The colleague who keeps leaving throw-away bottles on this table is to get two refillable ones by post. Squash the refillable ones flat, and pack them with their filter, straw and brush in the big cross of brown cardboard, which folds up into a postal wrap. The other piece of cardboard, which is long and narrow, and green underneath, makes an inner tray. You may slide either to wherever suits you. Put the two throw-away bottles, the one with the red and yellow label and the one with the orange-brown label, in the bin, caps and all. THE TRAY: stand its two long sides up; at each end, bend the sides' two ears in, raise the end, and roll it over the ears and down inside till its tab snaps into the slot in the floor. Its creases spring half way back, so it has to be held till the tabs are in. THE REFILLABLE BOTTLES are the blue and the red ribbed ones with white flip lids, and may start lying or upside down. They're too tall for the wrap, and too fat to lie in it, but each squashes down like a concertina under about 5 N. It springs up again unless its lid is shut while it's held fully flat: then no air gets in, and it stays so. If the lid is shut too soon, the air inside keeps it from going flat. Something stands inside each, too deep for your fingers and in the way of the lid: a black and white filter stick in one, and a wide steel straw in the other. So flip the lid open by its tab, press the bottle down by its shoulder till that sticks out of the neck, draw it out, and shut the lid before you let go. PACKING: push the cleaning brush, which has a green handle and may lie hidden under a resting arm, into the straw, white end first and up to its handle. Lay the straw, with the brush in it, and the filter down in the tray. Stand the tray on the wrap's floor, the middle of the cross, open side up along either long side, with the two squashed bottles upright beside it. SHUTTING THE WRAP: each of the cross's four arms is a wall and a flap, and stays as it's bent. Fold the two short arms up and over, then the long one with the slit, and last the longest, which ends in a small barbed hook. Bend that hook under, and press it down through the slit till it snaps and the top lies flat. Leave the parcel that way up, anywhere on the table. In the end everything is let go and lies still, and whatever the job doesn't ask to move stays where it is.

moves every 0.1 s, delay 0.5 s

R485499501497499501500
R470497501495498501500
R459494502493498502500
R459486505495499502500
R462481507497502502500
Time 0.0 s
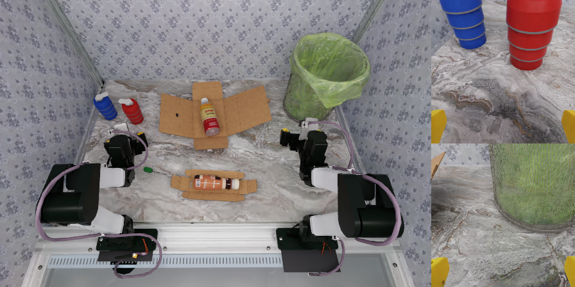C560 R580689377510538592599494492093 L407698374471543585595502532094

R464483505496502502500
R464486504496502503500
R464489505495502503500
R464492505494502502500
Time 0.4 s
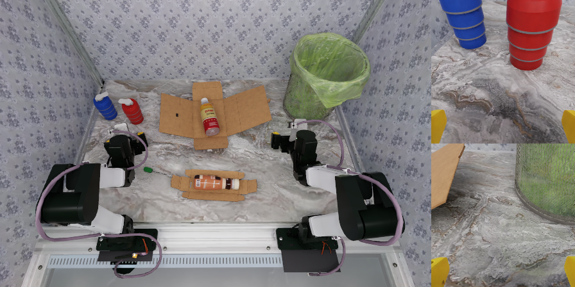C560 R567692377503546589600494500093 L407698374471543585595502532094

R462497505493501502500
R462500504493501501500
R462502503493500501500
R462501503494500501500
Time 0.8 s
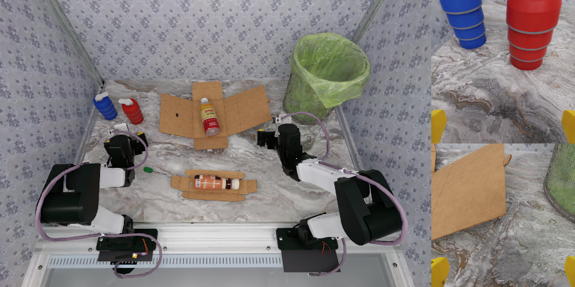C560 R552688378498549587600496504093 L407698374471543585595502532094

R461501503494500501500
R461500503495500501500
R460502503495500500500
R460503502495500499500
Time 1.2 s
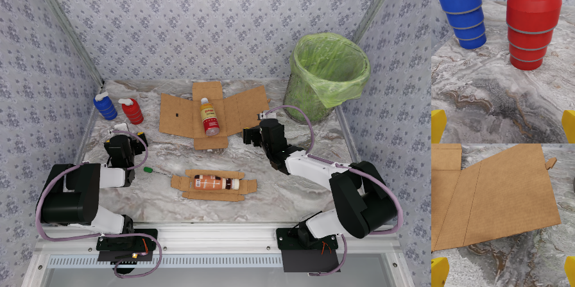C560 R538688379493555583599497510093 L407698374471543585595502532094

R460504503494500499500
R460505505494500499500
R462506507494500498500
R465508507494500497500
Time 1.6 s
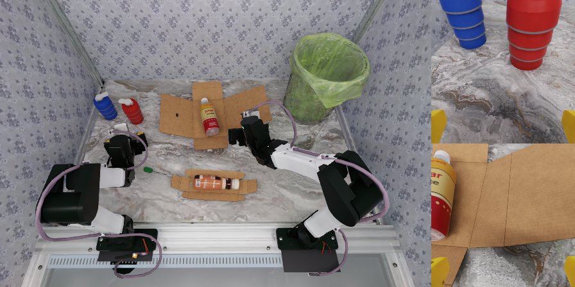C560 R524689379488560579599499515093 L407698374471543585595502532094

R476507505495501497500
R483507507496501497500
R488507510496501497500
R487507512497501497500
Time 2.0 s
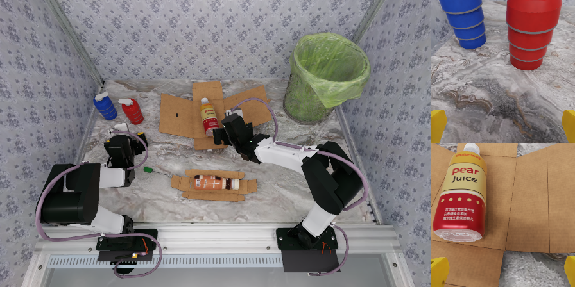C560 R509691380485564575598500520093 L407698374471543585595502532094

R488507511497501497500
R490506508497500497500
R491505507497500498500
R491504506497500498500
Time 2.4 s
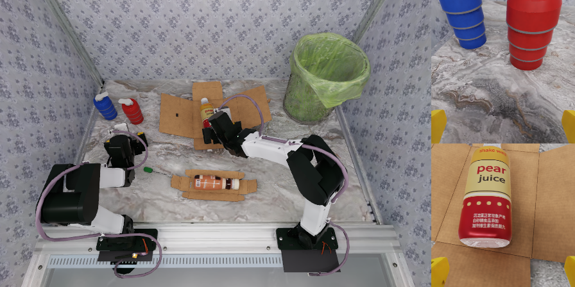C560 R501693382485568572598499522093 L407698374471543585595502532094

R490505505498499498500
R490505505497499498500
R491506504497499498500
R492504503
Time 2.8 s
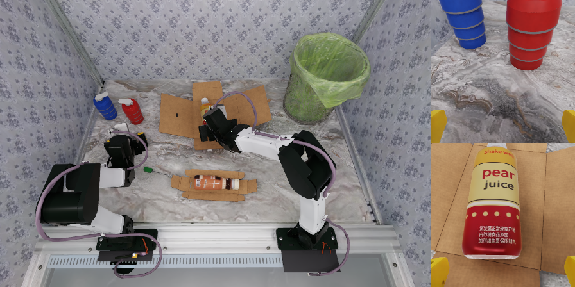C560 R498695385486570570598498522093 L407698374471543585595502532094

R494503501
R495503500
R495503500
R495502500
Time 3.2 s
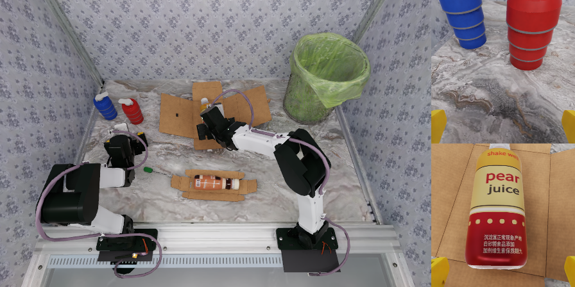C560 R497696387487571570597497522093 L407698374471543585595502532094

R496502499
R497501499
R498501499
hold
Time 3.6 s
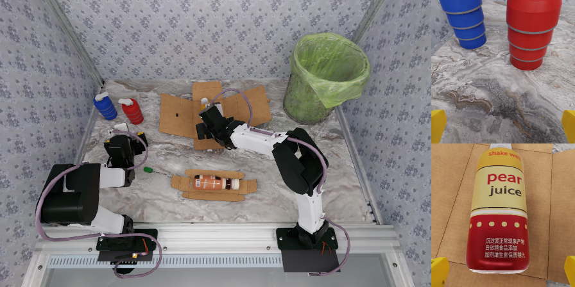C560 R496696388487571569597496522093 L407698374471543585595502532094

hold
hold
hold
R498510506
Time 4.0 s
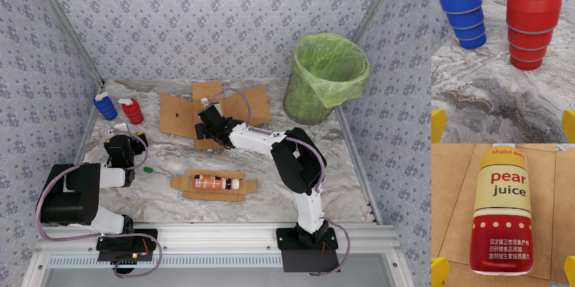C560 R495697387487572568597496523093 L407698374471543585595502532094

R496517511501501501500
R496519512
R496515514502501502500
R495506516504502503500
R493501518505502504500
R494500517505502504500
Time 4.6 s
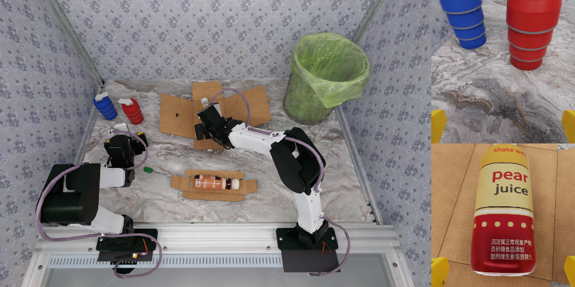C560 R495700388488573567597495523093 L407698374471543585595502532094

R497499515504502503500
R499499514504502503500
R499499515504502503500
R500500516504502503500
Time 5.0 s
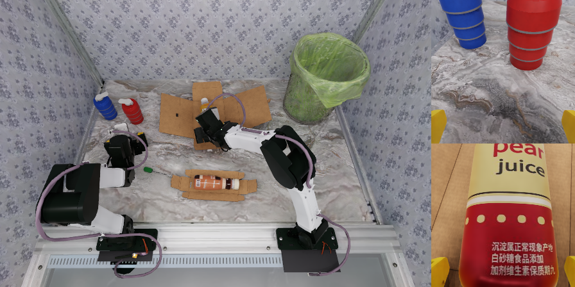C560 R493707389489575566597494523093 L407698374471543585595502532094

R500501517504502503500
R501499515503502503500
R501496513503501503500
R501494511504501503500
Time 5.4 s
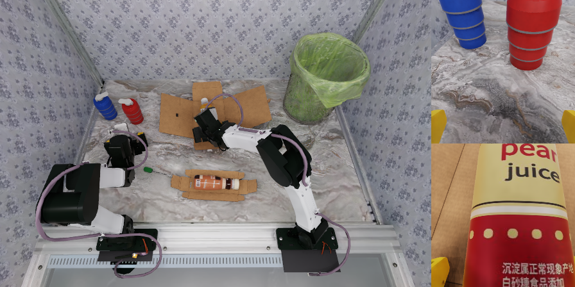C560 R492708391488574566597495523093 L407698374471543585595502532094

R501493509504501503480
R501494509503501502480
R502495508503501502490
R502495507503501502500
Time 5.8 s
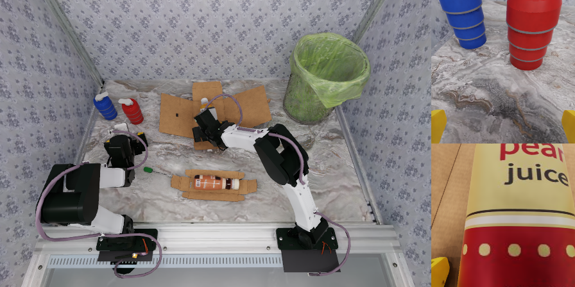C560 R492710393489574566597495522093 L407698374471543585595502532094

R501496506
R500498503
R500500500500500500481
R501501499500500499481
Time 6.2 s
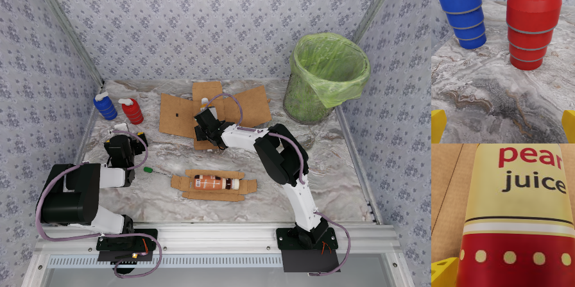C560 R492710393488573567597496522074 L407698374471543585595502532094

R501501498500500499490
R501501498500500499493
R501501498499500499493
R501501499499500499493
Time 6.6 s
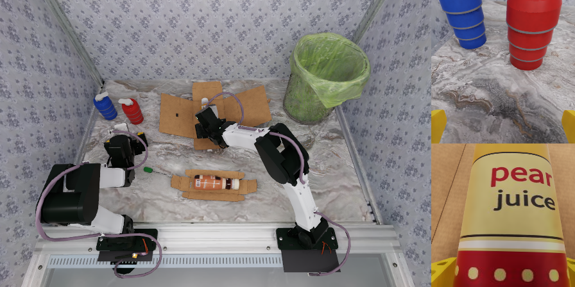C560 R492708395487571569598497521065 L407698374471543585595502532094

R501501499500500499474
R501501499
R501501499
R501501499
R501501499
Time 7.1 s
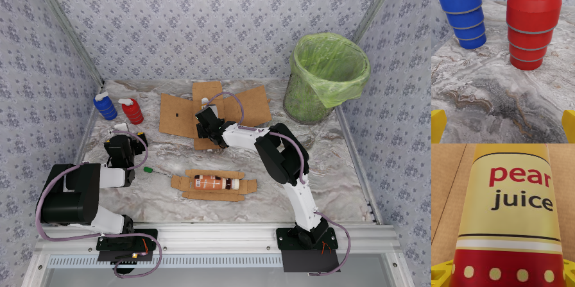C560 R492708395487571569598497521062 L407698374471543585595502532094

R502501499
R502501499
R502501499
hold
R502501499
R502501499
R502501499
R502501499
R502501499
R502501499
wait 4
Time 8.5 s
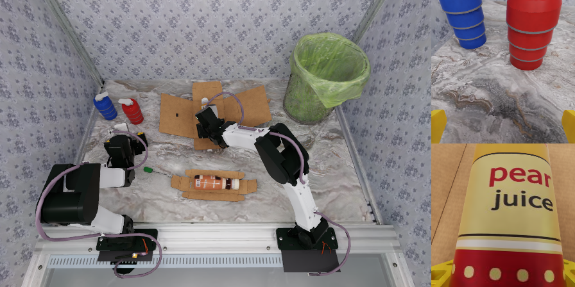C560 R492708395487571569598497522061 L407698374471543585595502532094

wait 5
R503478499
R505455500500499499490
R519438504503496495490
R528422511508492493490
R521428516510493497490
R526428517512491496490
R530435512512489492490
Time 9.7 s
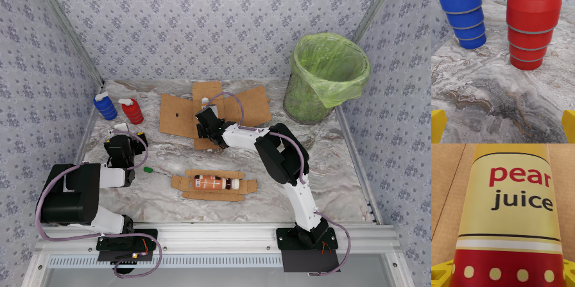C560 R493708394489573568598495522061 L407698374471543585595502532094

R539436508512486488490
R544430508514485486490
R546425508515485486490
R544425506515484485490
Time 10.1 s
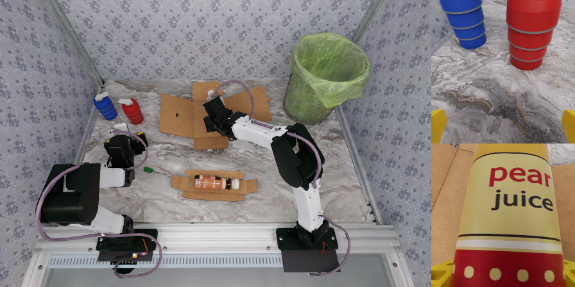C560 R503692397492570571596486525061 L407698374471543585595502532094

R542429503513483483490
R542433501512482482490
R543434501510482481490
R544434501509482480490
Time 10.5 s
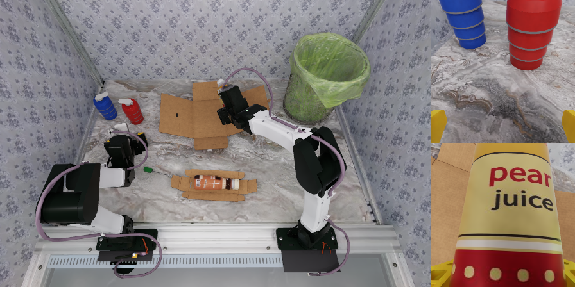C560 R519677399496565576589468532061 L407698374471543585595502532094

R543432503507482480490
R541425506507482481490
R522433505508485489490
R523434504507485490490
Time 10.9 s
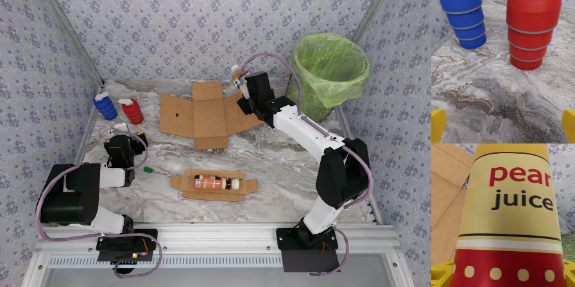C560 R537661400500559581577448537061 L407698374471543585595502532094

R528436503504484489490
R537430505503483488490
R547431509502485487490
R546448508500486485490
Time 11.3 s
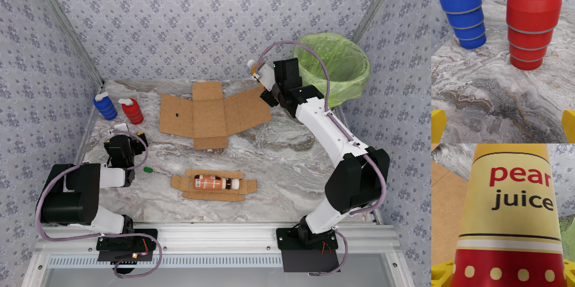C560 R556648402506559581560433544061 L407698374471543585595502532094

R543462506497485483490
R537476506496487483490
R533479508498488484490
R527483508500490485490
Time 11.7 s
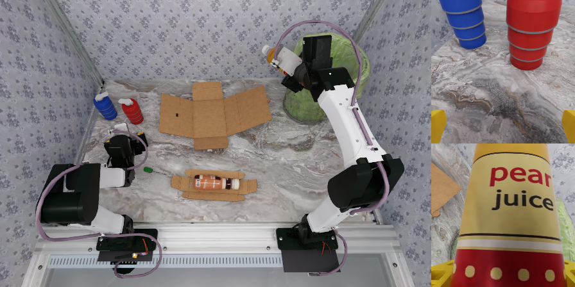C560 R571628403507555583546424546061 L407698374471543585595502532094

R524493515499491485490
R525501521499492484490
R523504524499493485490
R522512525497495486490
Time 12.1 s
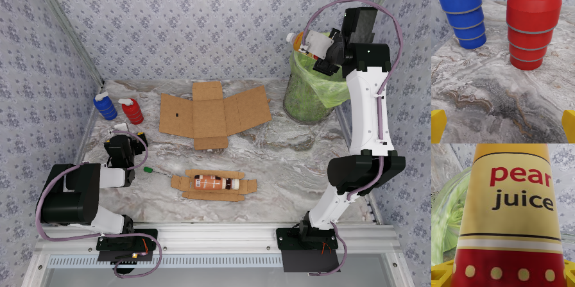C560 R588619406514557581529419552061 L407698374471543585595502532094

R521513526498496486490
R521516527497496486490
R516508521500497490490
R516510522500497491490
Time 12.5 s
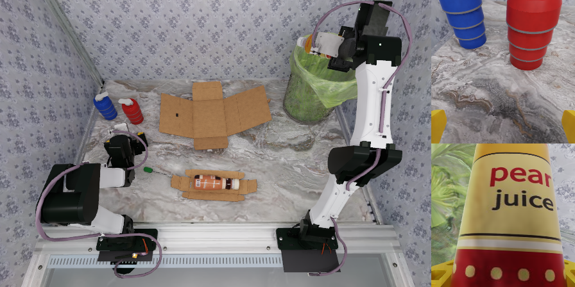C560 R597622409518560578513420559061 L407698374471543585595502532094

R515512522500497491490
R517518526498497490490
R514514525500498492490
R514516525500498492490
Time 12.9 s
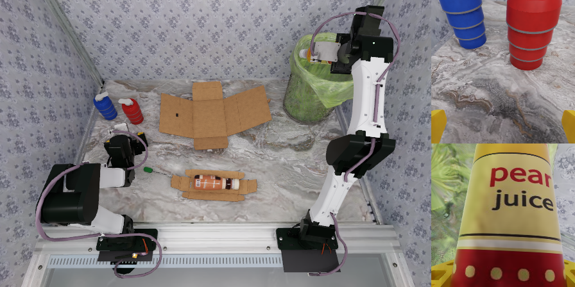C560 R603632415524565572501426567061 L407698374471543585595502532094

R514516522500497491490
R516520525499497490490
R513517524500497493490
R513526524498498493490
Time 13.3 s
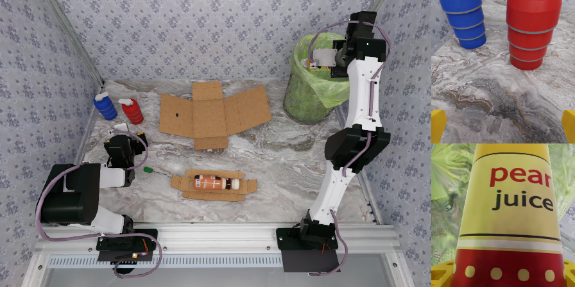C560 R607642419528570566494433574061 L407698374471543585595502532094

R513532521495497492490
R513544521491496491490
R511548518490497492490
R508536516493497494490
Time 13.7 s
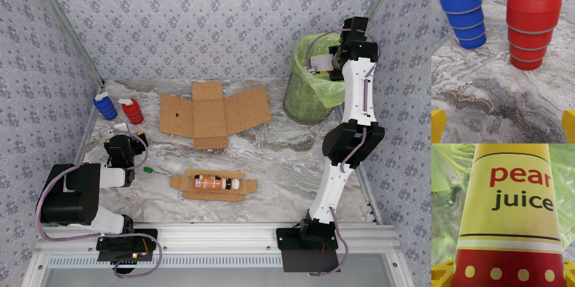C560 R610649422532571563487438577061 L407698374471543585595502532094

R506516513498497494490
R506508514501497495490
R505510515501497496490
R504512516501498497490
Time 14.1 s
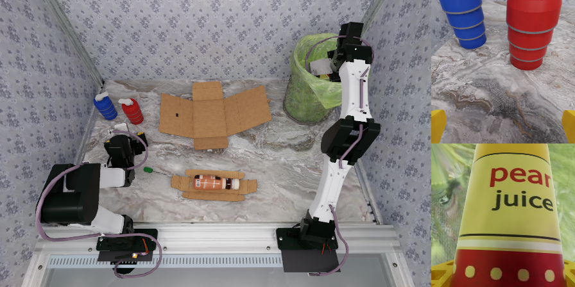C560 R615661426536574556482447583061 L407698374471543585595502532094

R503512515501498498490
R503508515503498498490
R503502515504498498490
R503500515505498498490
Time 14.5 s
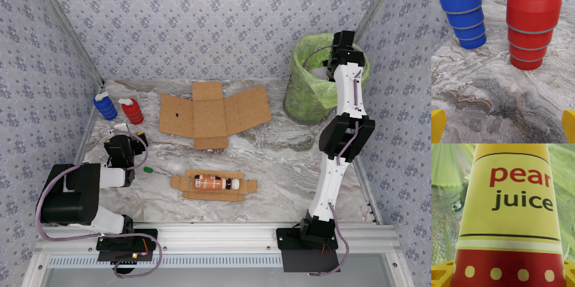C560 R616666426539576552477453585061 L407698374471543585595502532094

R502503515504498498490
R502504514504499499490
R501505514503499499490
R501504513504499500490
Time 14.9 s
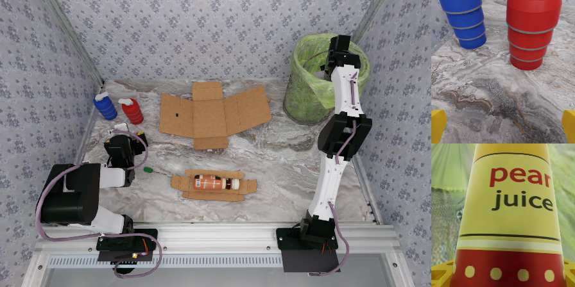C560 R617672426540577549475458587061 L407698374471543585595502532094

R501501513504499500490
R500497512505499500490
R500496513505499500490
R500496512505499500490
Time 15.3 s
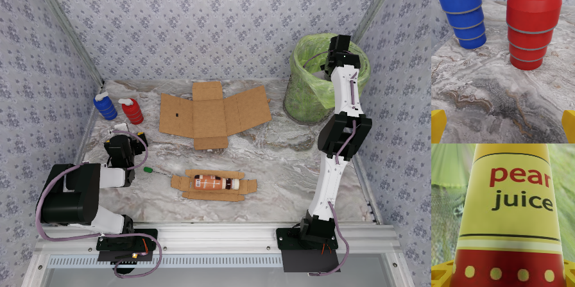C560 R618672427541577549474459587061 L407698374471543585595502532094

R500495509505499500490
R499495505503499501514
R498497503
R498499500
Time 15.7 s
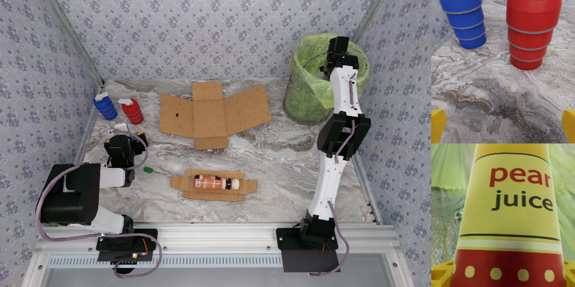C560 R618674428541577548474459587061 L407698374471543585595502532094

R498501500500500501491
R498503499499500501491
R498503499499500501494
R499503499
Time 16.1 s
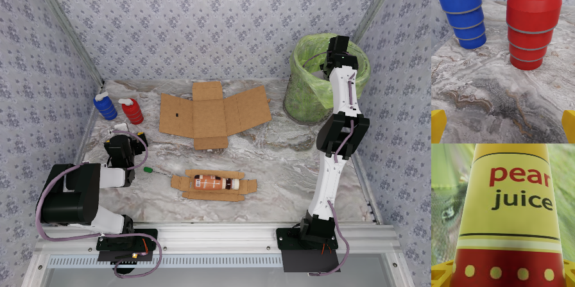C560 R619672430542575552473456586073 L407698374471543585595502532094

R499503499
R499502499
R499502499499500501514
R499502499499500501514
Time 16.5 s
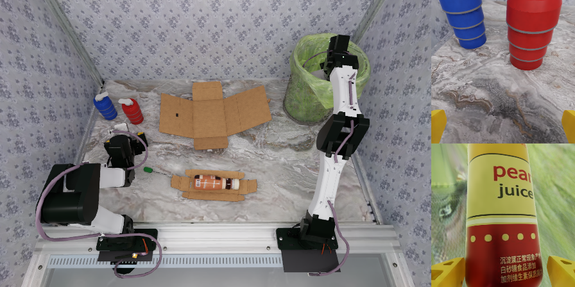C560 R619672430542574552473455585065 L407698374471543585595502532094

R499503498499500501508
R499503497
R499502498
R500502497
R500502497
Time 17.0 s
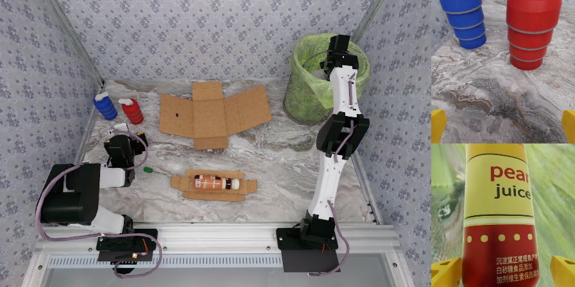C560 R618672431542574552473455585078 L407698374471543585595502532094

R500502498
hold
R500496499
R500496499
R500496500
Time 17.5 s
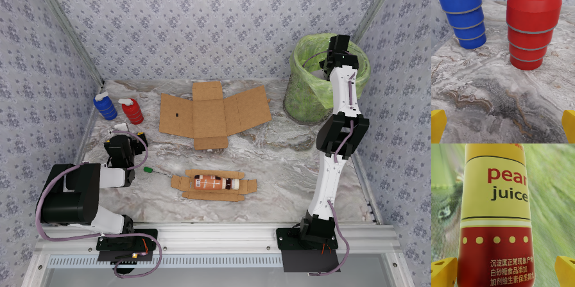C560 R618673430541575552473456586078 L407698374471543585595502532094

R500494500
R500493501
R500493500
R500493501
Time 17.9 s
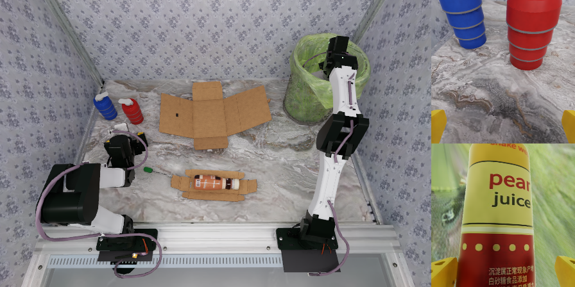C560 R618674430541576551473457586078 L407698374471543585595502532094

R500494500
R500494500
R500494500
R501494500
R501494500
R500494501
R500494501
R500494501
R500494500
R500494500
R500495500
R500497501
hold
R500502501
R501502501
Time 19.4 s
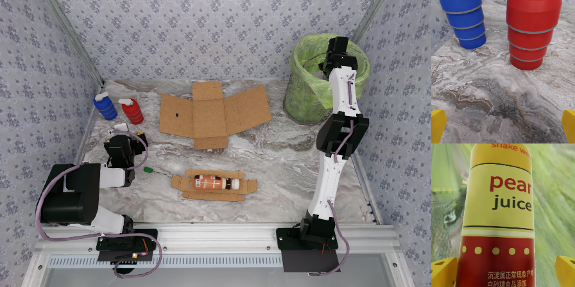C560 R618674430541576551474456586078 L407698374471543585595502532094

R499478500506500501500
R496455500512500502500
R492433497517500503500
R490419495521499503500
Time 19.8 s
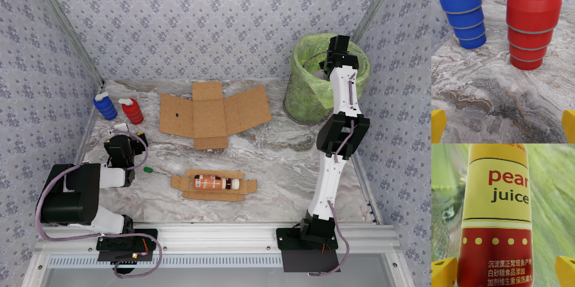C560 R618672430541575551474456586078 L407698374471543585595502532094

R486417492522499504500
R483422490521499505500
R476436486517499506500
R470449483514498508500
R464466482509498508500
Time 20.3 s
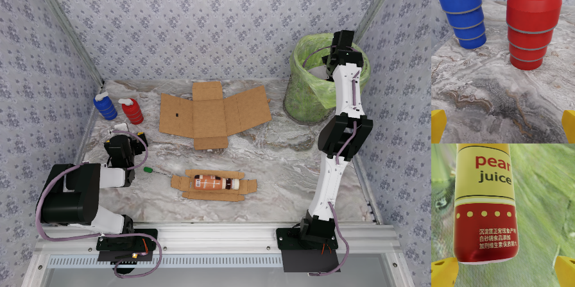C560 R617658429540570560475446580078 L407698374471543585595502532094

R462478481505498508500
R463485482503499508500
R475498489500500507500
R475509485496501507500
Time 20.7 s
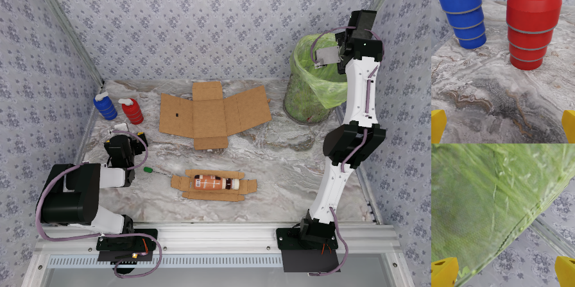C560 R612631423538556573477429566078 L407698374471543585595502532094

R473516480493501507500
R467518473491501507500
R474513479493501505500
R477514477493503503500
